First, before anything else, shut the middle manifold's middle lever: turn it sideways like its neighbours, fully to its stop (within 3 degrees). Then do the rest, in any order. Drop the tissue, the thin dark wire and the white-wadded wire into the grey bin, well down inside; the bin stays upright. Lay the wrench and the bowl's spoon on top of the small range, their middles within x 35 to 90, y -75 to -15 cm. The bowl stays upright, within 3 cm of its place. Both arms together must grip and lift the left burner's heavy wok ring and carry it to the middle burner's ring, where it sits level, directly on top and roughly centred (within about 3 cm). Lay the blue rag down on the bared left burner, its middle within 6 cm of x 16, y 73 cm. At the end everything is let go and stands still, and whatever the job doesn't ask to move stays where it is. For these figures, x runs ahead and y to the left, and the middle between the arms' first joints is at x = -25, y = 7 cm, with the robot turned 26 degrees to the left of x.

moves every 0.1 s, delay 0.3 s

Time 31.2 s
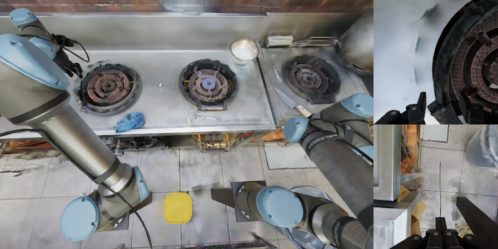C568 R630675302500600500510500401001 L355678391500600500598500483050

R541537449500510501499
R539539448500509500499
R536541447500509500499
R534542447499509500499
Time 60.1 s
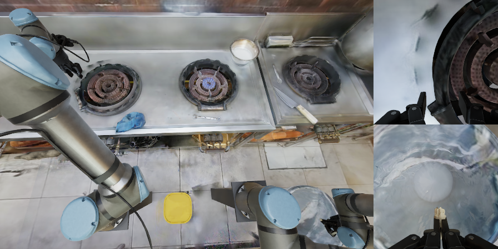C568 R701749202500600500424500435005 L355678391500600500598500483050

R495493508
R489487516500498500500
R480475532500496500500
R475468541500494500500
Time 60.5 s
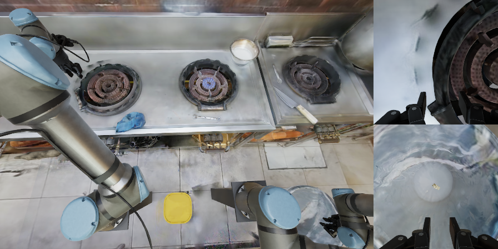C568 R701749202500600500424500435030 L355678391500600500598500483050

R470461550500493500500
R468460552500493500500
R466459553500493500500
R466459553500494500500
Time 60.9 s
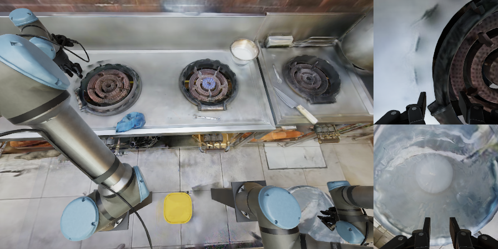C568 R693740214500600500428500431030 L355678391500600500598500483050

R467459553500494500500
R467459554500493500500
R466459553500493500500
R466459553500493500500
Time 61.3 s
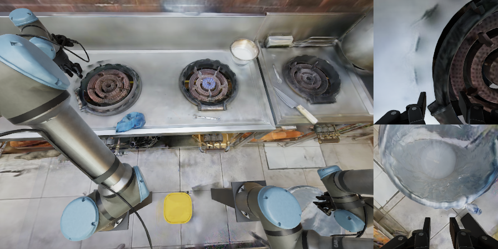C568 R681725233499600500434499425030 L355678391500600500598500483050

R466459553500493500500
R466459553501493500500
R465459553501493499500
R465459553500493500500
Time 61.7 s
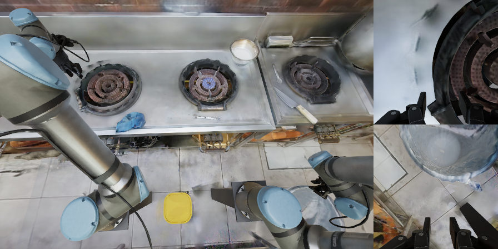C568 R668710253499600500441499419030 L355678391500600500598500483050

R465459553500493500500
R467459553500494500500
R465460553500493499500
R464460553500493500500
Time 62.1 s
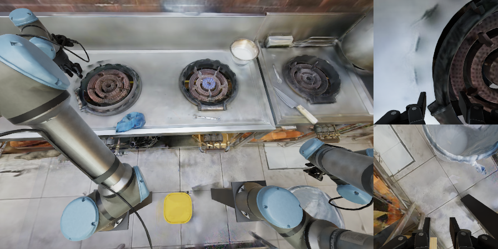C568 R655695272499600500449500414030 L355678391500600500598500483050

R459463551500493500500
R455465549501493500500
R448470546500492500492
R445472543500492500492
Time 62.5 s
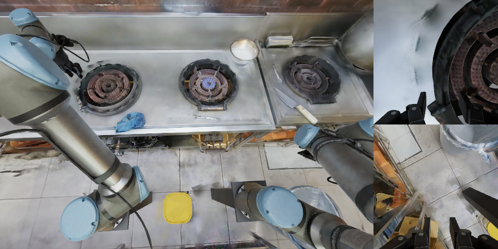C568 R644682289500600499456499410030 L355678391500600500598500483050

R440478539500493500492
R437481535501493500500
R433487530500493500500
R431490527500492500500
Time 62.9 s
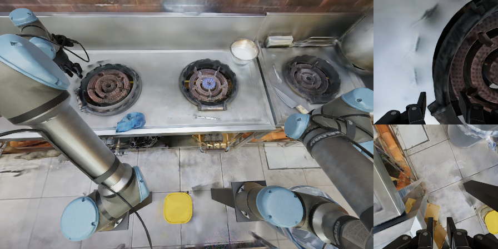C568 R623670308499600500465499406021 L355678391500600500598500483050

R429495523500493499500
R428497520500493500500
R427500518500493500500
R427501517500493500500
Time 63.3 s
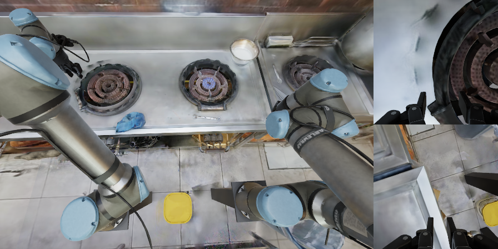C568 R599665319499600500474500403021 L355678391500600500598500483050

R427505517500493500500
R428508517500493500500
R428515517500495500500
R429521517500496500500
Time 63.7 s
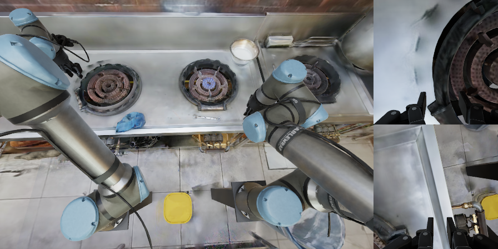C568 R572665326500600500483500401021 L355678391500600500598500483050

R435528515
R440531514
R454527510
R466521508
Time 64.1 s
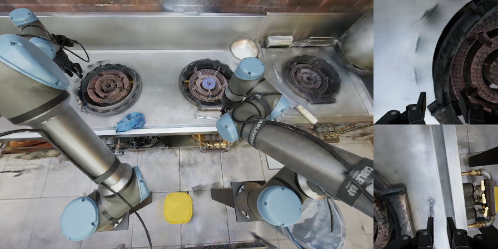C568 R546671332500600500489500401021 L355678391500600500598500483050

R484511504
R493504502
hold
hold
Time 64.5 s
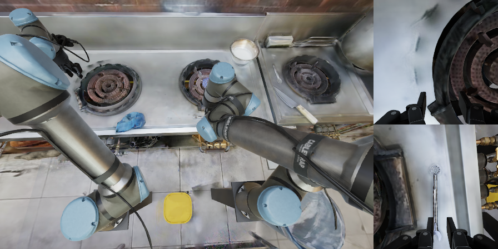C568 R530680336500600500490499401021 L355678391500600500598500483050

R503510503501502500500
R506521506
R506530505
R503531502
R500520499
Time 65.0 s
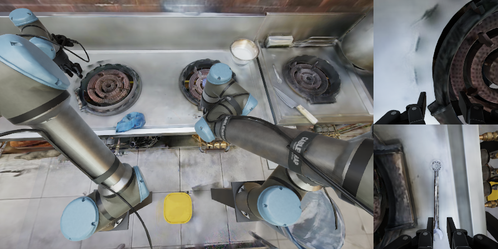C568 R530682336500600500489500401021 L355678391500600500598500483050

R500509499
R500501500500501500478
R501502500500501500478
R501501500500500500480
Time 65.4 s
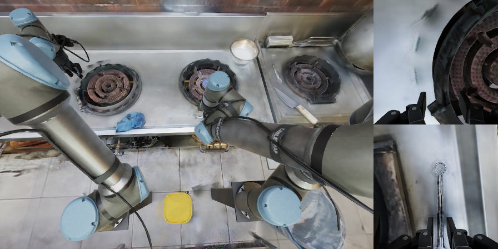C568 R531691337500600500488500401021 L355678391500600500598500483050

R501501500
hold
hold
R501493499
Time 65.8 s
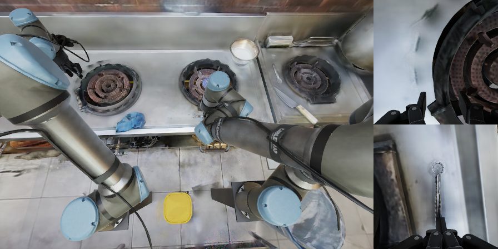C568 R531691337499600501488501401000 L355678391500600500598500483050

R500484499
R500469500
R499460501
R499462501
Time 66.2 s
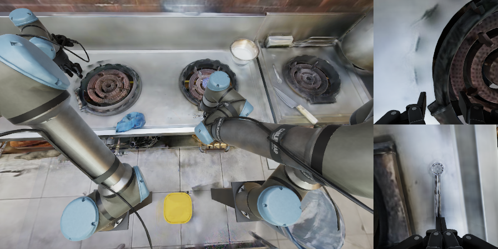C568 R531690337500600500488500401000 L355678391500600500598500483050

R499470501
R499485501
R499493501
hold
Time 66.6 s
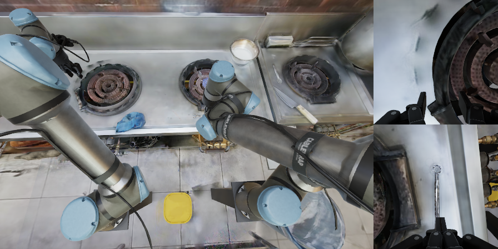C568 R531678337500600500488500401000 L355678391500600500598500483050

hold
R500509501500500500522
R500519501500500500522
R500530501499500500520
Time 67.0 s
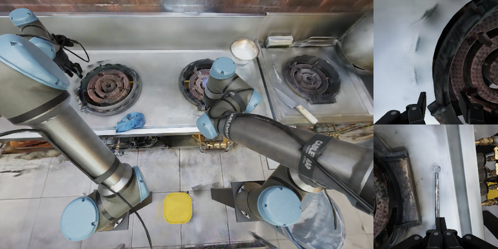C568 R531675337500600500488500401000 L355678391500600500598500483050

R500534501500500500507
R500533501
R501530501
R500517500
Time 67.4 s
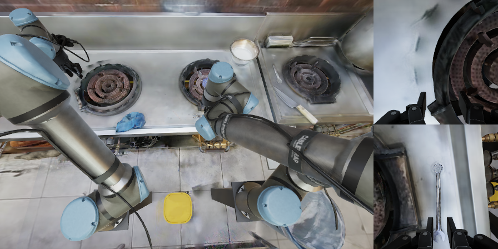C568 R531682338500600500488500401022 L355678391500600500598500483050

R501508500
R501501500499500500478
R501501500499500500478
R500501499500500500480
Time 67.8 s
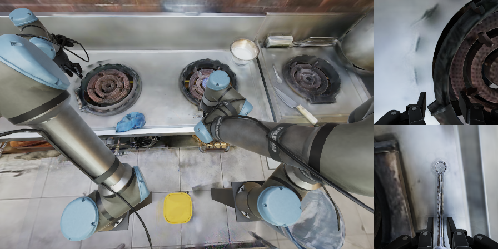C568 R531691338500600500488500401021 L355678391500600500598500483050

hold
hold
hold
R500493499
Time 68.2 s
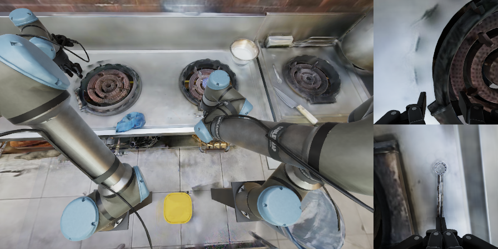C568 R531691338500600500488500401000 L355678391500600500598500483050

R500484499
R500469500
R499460501
R499462501
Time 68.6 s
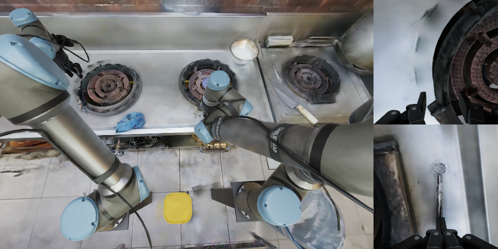C568 R531690338500600500488500401000 L355678391500600500598500483050

R499470501
R500485500
R499493500
hold
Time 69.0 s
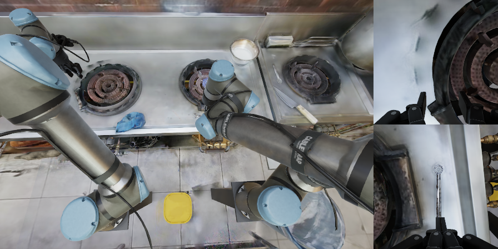C568 R531679338500600500488500401000 L355678391500600500598500483050

hold
R500509500499500500522
R501519500499500500522
R501531500500500500520
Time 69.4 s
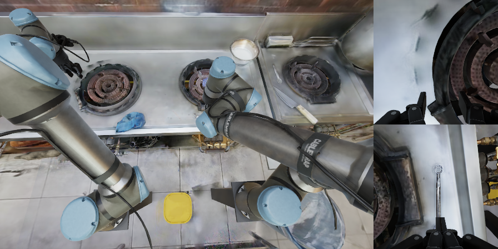C568 R531675338500600500488500401000 L355678391500600500598500483050

R502535500500500500507
R502533500
R502529500
R501517500
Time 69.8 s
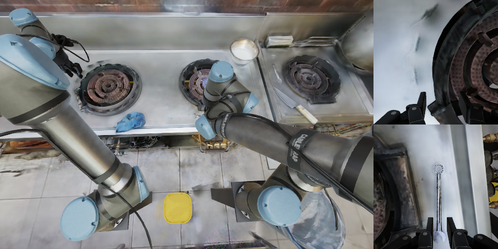C568 R531682338500600500488500401022 L355678391500600500598500483050

R501508500
hold
hold
hold
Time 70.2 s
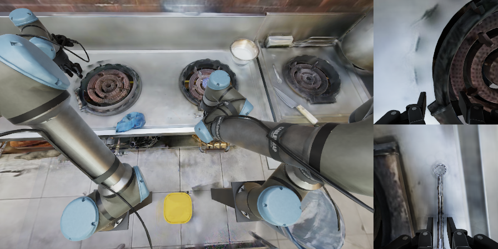C568 R531691338500600500488500401022 L355678391500600500598500483050

R500501500
R500502500
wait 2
R500501500
hold
R500502500
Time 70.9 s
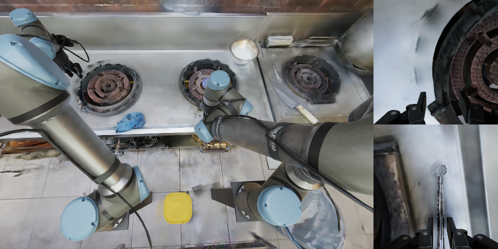C568 R532692338500600500488500401022 L355678391500600500598500483050

hold
R500502500
hold
R500502500
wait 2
R500500500
R500500500
hold
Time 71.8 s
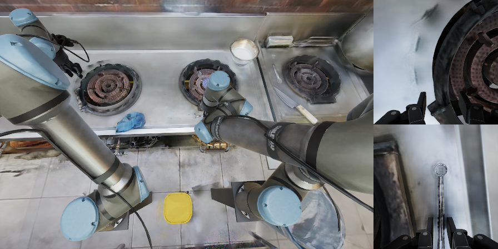C568 R532692338500600500488500401022 L355678391500600500598500483050

hold
R500499500500500500478
R500499500500500500478
R500499500500500500480
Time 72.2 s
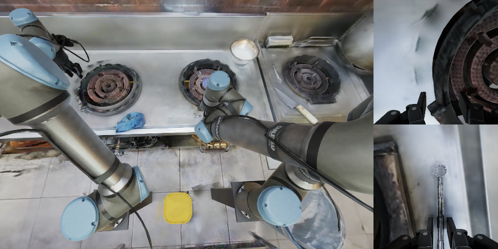C568 R532692338500600500488500401022 L355678391500600500598500483050

R500500500500500500491
R500500500500500500491
R500500500500500500491
hold
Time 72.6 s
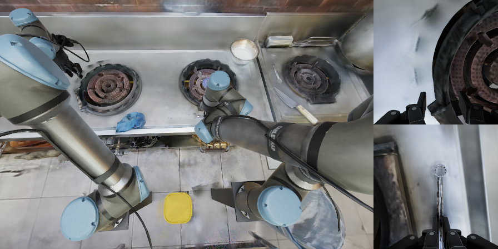C568 R532692338500600500488500401009 L355678391500600500598500483050

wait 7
R500492500
R500483500
R499469501
R499461501
R499463500
R500471500
R500486500
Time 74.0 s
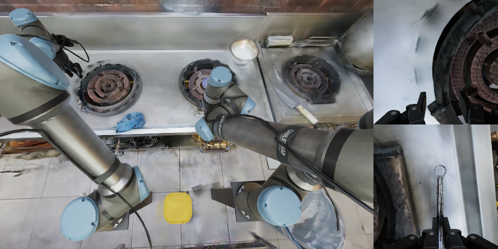C568 R532685338500600500488500401009 L355678391500600500598500483050

R500494500
hold
hold
R510498502500502500491
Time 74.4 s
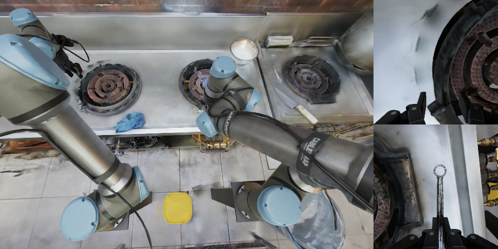C568 R532676338500600500488500401009 L355678391500600500598500483050

R519495505500503500491
R540491510500506500491
R553489513500508500491
R566488516500510500491
R569491516500511500491
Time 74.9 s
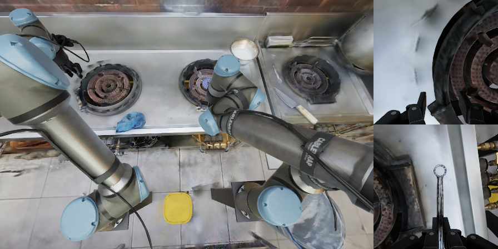C568 R536674339500600500485500401009 L355678391500600500598500483050

R572494518500511500491
R572497518500511500491
R572501518500511500491
R572503518500511500491
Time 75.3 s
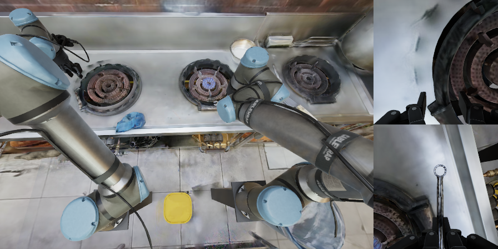C568 R556671344500600500475500403009 L355678391500600500598500483050

R573503519500511500491
R572503519500511500491
R572503518500511500491
R572504517500511500491
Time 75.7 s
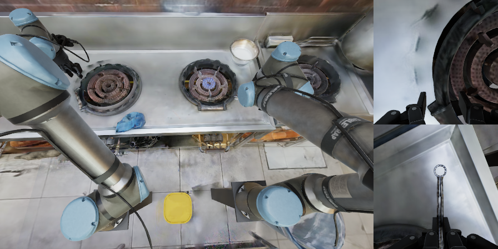C568 R586671351500600500459500409009 L355678391500600500598500483050

R573503518500511500491
R573504518500511500491
R572504518500511500491
R572504517499511500491
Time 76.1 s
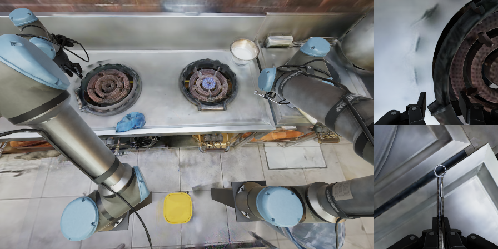C568 R613671358500600501447500415009 L355678391500600500598500483050

R572504517499511500491
R572503518500511500491
R563507515500510500491
R554510513500509500491
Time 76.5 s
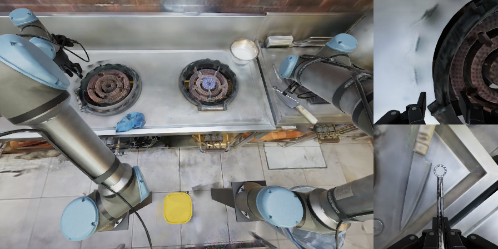C568 R640672365500600500435500424009 L355678391500600500598500483050

R534525508499506500491
R521536505500503500491
R507542502
R503539500
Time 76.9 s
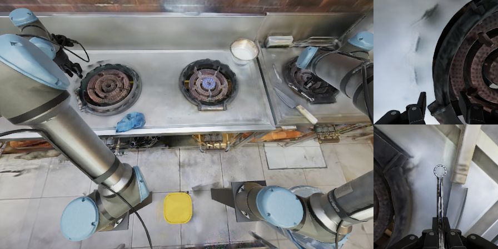C568 R662675370500600501427500432009 L355678391500600500598500483050

R500528500
R500520499
R500510499
R499506499
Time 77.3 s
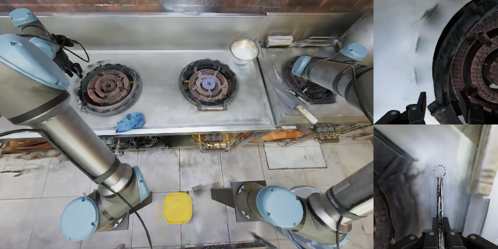C568 R665687371500600501425501433009 L355678391500600500598500483050

R500502500
hold
hold
hold
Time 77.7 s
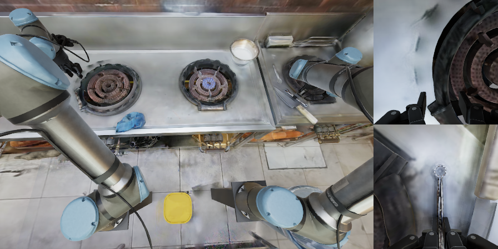C568 R665692371500600501425501433009 L355678391500600500598500483050

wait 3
R500499500500500500514
R500499500500500500511
R500499500500500500511
hold
R498488500500497500500
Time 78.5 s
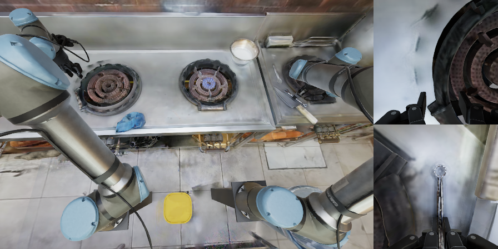C568 R665692371500600501425500433013 L355678391500600500598500483050

R497476500500494500500
R492456500500488500500
R488445501500484500500
R473446502500481500530
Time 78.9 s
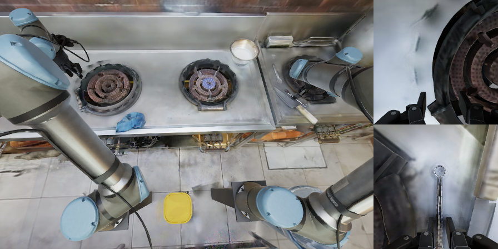C568 R665691371500600500426500433020 L355678391500600500598500483050

R461456502500480500530
R442475501500480500528
R433487501500480500515
R425497501500480500500
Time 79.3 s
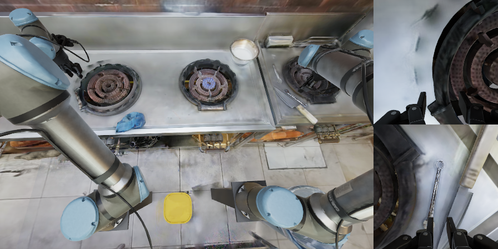C568 R659672371500600500442500419028 L355678391500600500598500483050

R425497502501480500500
R424499501501480500500
R425499502500481500500
R425499501500481500500
